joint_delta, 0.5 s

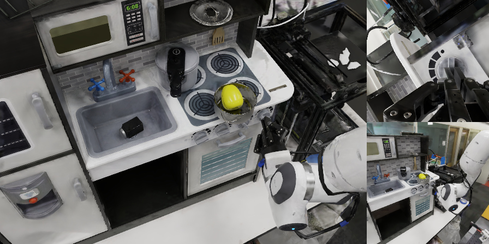R joints 30 10 -19 -149 -144 114 113, 592 -18 467, 93 -36 -8, 14 54 -83, 9. Camera 58 501 1399, 55 -25 -80, -41 -91 0

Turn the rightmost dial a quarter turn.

R531588499504526346325491
